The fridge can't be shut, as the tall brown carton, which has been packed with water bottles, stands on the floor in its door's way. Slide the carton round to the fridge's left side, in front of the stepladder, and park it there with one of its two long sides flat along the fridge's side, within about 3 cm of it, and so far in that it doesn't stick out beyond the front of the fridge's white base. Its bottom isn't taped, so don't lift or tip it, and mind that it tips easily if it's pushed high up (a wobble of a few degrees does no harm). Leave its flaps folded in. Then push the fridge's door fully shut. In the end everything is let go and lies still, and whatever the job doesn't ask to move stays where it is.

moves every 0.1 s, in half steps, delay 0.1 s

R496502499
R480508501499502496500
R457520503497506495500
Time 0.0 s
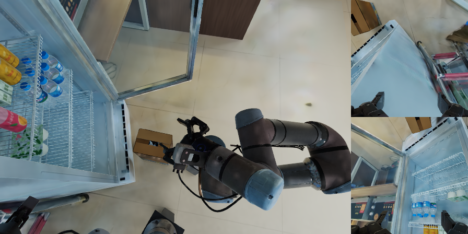C569 R489639297433551554441508420088 L390641236459588523450499413088

R429536504493512489500
R400554511490516486500
R375576519487522481500
R355600531484526477500
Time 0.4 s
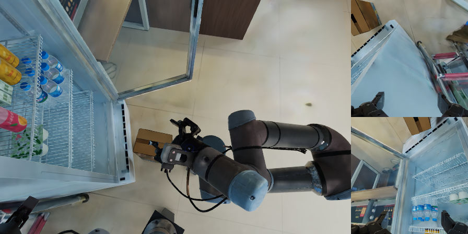C569 R482643297437555556438508422088 L390641236459588523450499413088

R344628546481530474500
R340656561479534472500
R343684579474538471500
R383650567480530478500
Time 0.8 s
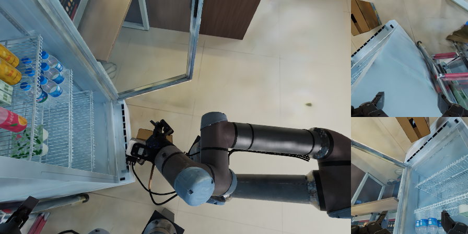C569 R463656302450564558430510429088 L390641236459588523450499413088

R396670578478532477500
R410692591475536475500
R421724605471540474500
R443684585474532480500
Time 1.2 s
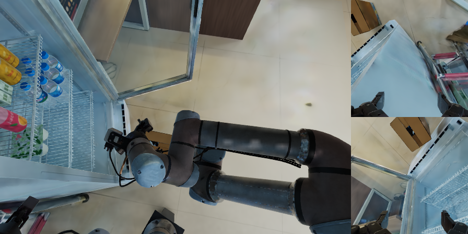C569 R449677311466574557422511439088 L390641236459588523450499413088

R461700590472536480500
R482712591470538481500
R499734595468544479500
R506688573473534484500
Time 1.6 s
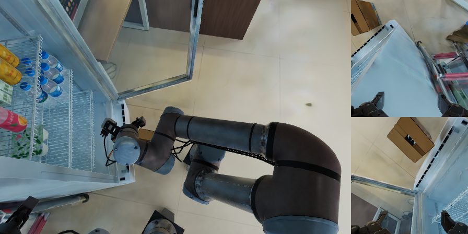C569 R443701323481583552414512450088 L390641236459588523450499413088

R522694569473536484500
R536692559474536486500
R551696553472538487500
R561694546472540487500
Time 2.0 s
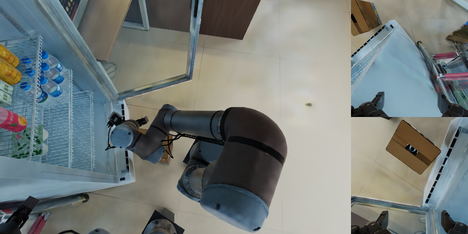C569 R445726332494590544408513463088 L390641236459588523450499413088

R565678535472538488500
R562654524475534490500
R553622515479528491500
R541588508484520494500
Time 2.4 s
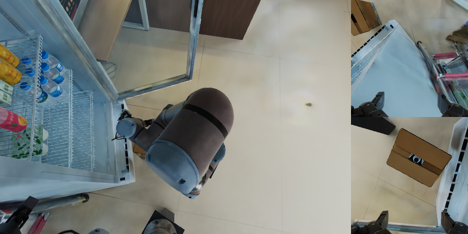C569 R452747337505594534404514476088 L390641236459588523450499413088

R528556503491512496500
R517532502495506497500
R510518499
R506510499
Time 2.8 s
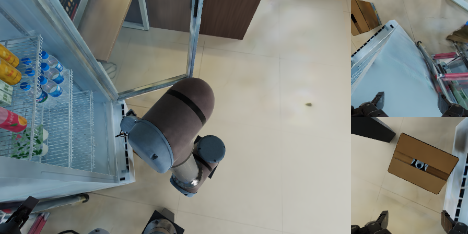C569 R456755337509595529403515481088 L390641236459588523450499413088

R502506500
hold
hold
hold
